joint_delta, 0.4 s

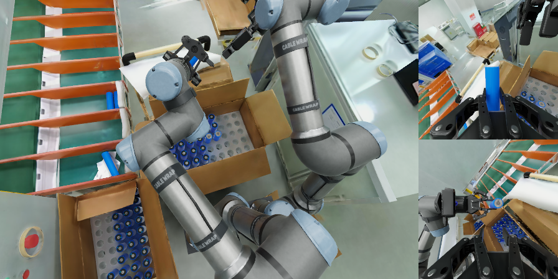R joints -81 -111 -44 -126 139 -49, 552 -3 578, -23 73 -64, 70 -33 -64, 50. L joints -64 -76 -101 -58 55 67, 572 124 515, 68 -30 -67, -65 -67 -35, 35. Camera 96 220 1083, 32 -18 -93, -23 -97 11

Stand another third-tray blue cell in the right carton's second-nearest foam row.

R500500500500500500501 L487585418535458537465
